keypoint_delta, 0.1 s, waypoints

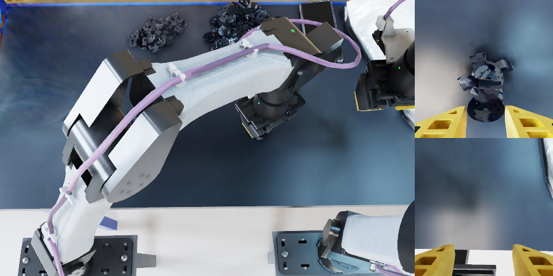R 276 558 250, 1 100 0, 100 -1 3, 45. L 90 648 253, -1 100 -1, 85 1 52, 27. Camera 701, -3 95 32, 100 3 0

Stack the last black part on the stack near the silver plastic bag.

R500500500495500500504500499 L497520507497499499508500505
